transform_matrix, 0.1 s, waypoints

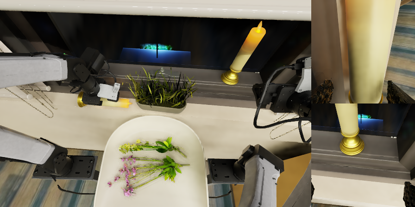R 190 -349 240, 84 1 -54, 1 -100 -1, 94. L 275 234 57, 25 7 -97, -97 6 -25, 58. Camera -79 -23 573, 54 2 -84, 2 -100 -1
right matrix: 0.537 0.013 0.844 0.190 0.001 -1.000 0.014 -0.349 0.844 -0.007 -0.537 0.240; gripper: 0.094
left matrix: -0.040 -0.967 0.253 0.275 -0.996 0.059 0.066 0.234 -0.079 -0.249 -0.965 0.057; gripper: 0.058

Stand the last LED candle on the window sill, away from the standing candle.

right matrix: 0.536 0.013 0.844 0.190 0.001 -1.000 0.015 -0.349 0.844 -0.007 -0.536 0.240
left matrix: -0.064 -0.964 0.258 0.273 -0.994 0.084 0.065 0.236 -0.084 -0.253 -0.964 0.037
